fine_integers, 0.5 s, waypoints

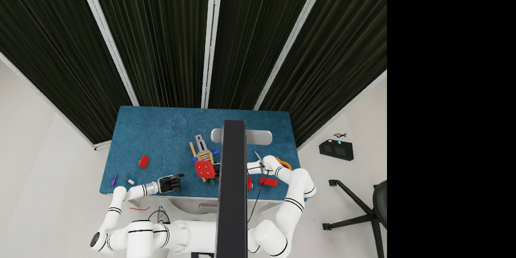R 325 -11 233, -11 79 60, 22 61 -76, 23, tips -9 79 131, -8 126 138, -15 90 84, -33 89 79, -52 94 76. L 286 121 204, 21 -74 64, 36 -55 -75, 36, tips -7 64 136, -5 122 143, 5 84 86, 23 85 82, 42 91 79. Camera -11 51 1268, 48 1 -88, 4 -100 1
32482,-1073,23293,-9006,-2071,-1603,2306,-945,7915,13141,-793,12580,13797,-1471,8971,8423,-3253,8915,7931,-5166,9431,7635,28612,12106,20370,-417,11794,-24457,3614,-699,6364,13591,-522,12171,14299,546,8359,8637,2332,8482,8176,4185,9132,7908

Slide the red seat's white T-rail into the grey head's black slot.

28789,2989,22878,-7014,358,-960,0,-947,7900,13145,-792,12575,13795,-1471,8971,8422,-3255,8915,7938,-5166,9431,7634,28596,12097,20275,-460,11845,-24433,3317,-699,6365,13591,-525,12220,14312,551,8357,8657,2336,8481,8188,4185,9132,7908
